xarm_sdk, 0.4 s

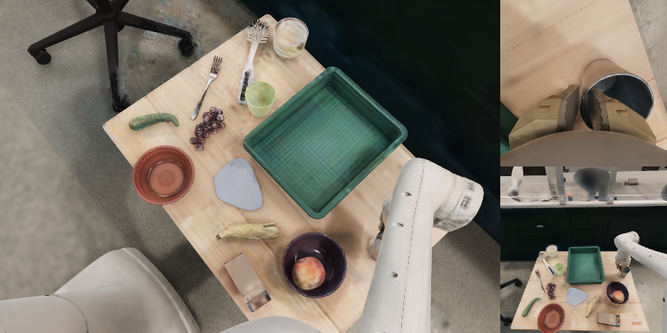R 640 -283 74, -3 -7 -100, -49 -87 8, 8. Camera 332 -173 934, 20 24 -95, 75 -66 -1
arm.set_servo_cartesian([639.7, -282.9, 73.6, 175.7, -0.2, -29.6])
arm.set_gripper_position(50)

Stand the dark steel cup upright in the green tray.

arm.set_servo_cartesian([637.8, -284.4, 109.4, 175.6, -0.1, -29.5])
arm.set_gripper_position(0)
